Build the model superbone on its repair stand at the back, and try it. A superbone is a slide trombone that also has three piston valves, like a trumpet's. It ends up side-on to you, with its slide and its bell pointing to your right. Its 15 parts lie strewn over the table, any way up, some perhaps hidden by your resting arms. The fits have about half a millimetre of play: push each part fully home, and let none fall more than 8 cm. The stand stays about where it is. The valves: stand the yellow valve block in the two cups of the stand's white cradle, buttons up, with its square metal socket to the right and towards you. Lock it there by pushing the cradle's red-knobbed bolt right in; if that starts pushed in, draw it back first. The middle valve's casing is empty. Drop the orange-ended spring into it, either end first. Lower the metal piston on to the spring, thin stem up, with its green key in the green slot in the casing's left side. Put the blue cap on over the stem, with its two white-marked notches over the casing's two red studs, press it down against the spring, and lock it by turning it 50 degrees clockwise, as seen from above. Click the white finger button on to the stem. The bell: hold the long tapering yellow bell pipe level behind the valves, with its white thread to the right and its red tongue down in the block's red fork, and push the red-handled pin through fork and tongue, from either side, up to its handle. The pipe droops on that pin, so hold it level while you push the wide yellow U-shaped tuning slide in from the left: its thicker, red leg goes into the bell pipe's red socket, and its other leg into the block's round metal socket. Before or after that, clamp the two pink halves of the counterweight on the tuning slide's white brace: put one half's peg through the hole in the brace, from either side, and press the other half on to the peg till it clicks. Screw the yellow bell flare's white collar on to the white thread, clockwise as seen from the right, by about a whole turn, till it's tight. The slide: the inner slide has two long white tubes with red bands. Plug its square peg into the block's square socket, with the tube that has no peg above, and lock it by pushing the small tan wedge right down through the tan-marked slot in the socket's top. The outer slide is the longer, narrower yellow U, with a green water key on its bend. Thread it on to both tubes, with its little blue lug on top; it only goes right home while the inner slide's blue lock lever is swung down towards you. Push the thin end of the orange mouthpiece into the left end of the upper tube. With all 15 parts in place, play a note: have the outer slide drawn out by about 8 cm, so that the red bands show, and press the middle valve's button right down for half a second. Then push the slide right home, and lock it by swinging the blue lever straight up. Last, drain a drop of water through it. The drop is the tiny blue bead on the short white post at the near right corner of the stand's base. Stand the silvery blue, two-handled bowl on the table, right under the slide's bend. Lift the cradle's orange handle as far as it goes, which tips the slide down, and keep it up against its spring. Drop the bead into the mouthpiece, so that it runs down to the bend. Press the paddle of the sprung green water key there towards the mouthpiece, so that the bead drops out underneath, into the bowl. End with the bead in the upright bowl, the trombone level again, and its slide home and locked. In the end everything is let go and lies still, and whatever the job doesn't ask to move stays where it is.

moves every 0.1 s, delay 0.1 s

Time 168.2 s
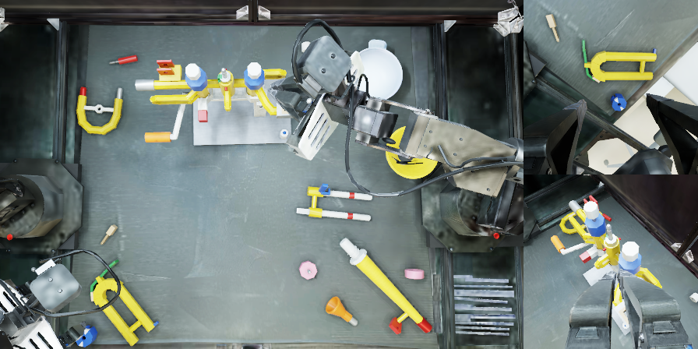C586 R508638292428552546554501584000 L419667206514599499571490430062

L486519483504515501500
L485520482504515501500
L484523479505517500500
L486520483505515500500
L485521482505516500500
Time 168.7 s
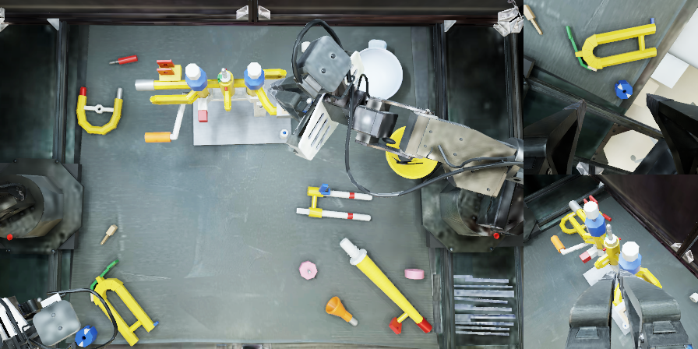C586 R508638292428552546554501584000 L413673197513599499553492415062

L484524479505517500500
L486521483504515500500
L485522483504516500500
L485525480504517500500
L487521485504513500500
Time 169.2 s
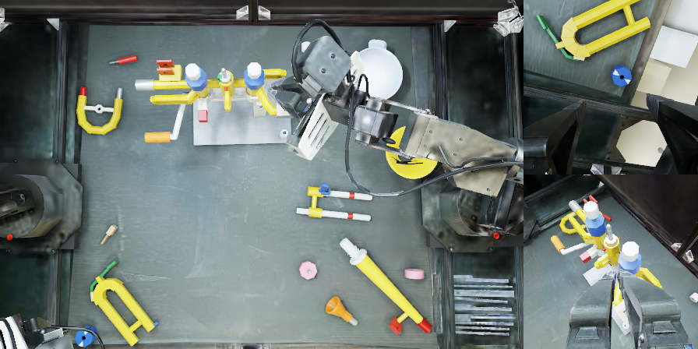C586 R508638292428552546554501584000 L408681188513599500530496405062

L488521486503512500500
L491521487503511499500
L492518490502510499500
L494519494502507499500
L498520498502504500500
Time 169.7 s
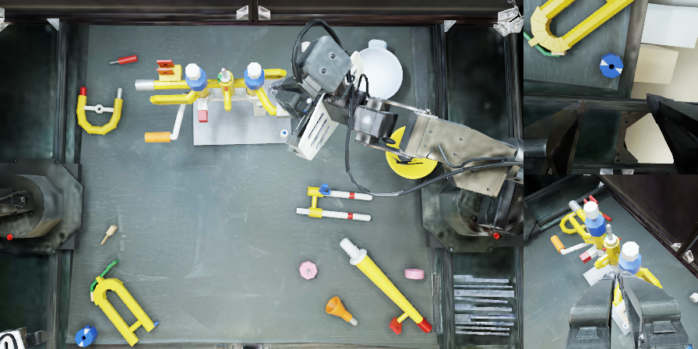C586 R508638292428552546554501584000 L404687182513599499516497401062

L498519500502503500500
L499517502503502500500
L499516503503502500500
L500516504503502500500
L500512504
